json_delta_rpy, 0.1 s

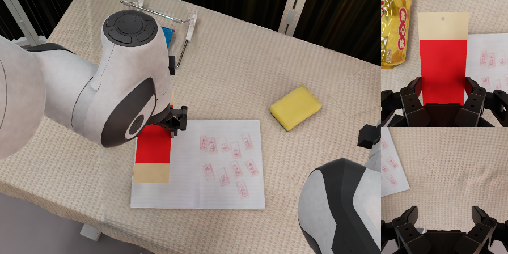R 339 -181 176, 3 1 -100, 10 -100 -1, 85. L 369 204 113, 1 0 -100, 34 -94 1, 65. Camera 94 15 837, 39 16 -91, 37 -93 0

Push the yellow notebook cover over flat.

{"right": {"position": {"x": 0.4, "y": 0.2, "z": 0.0}}, "left": {"position": {"x": 2.4, "y": -14.0, "z": -3.8}, "grip": 0.59}}
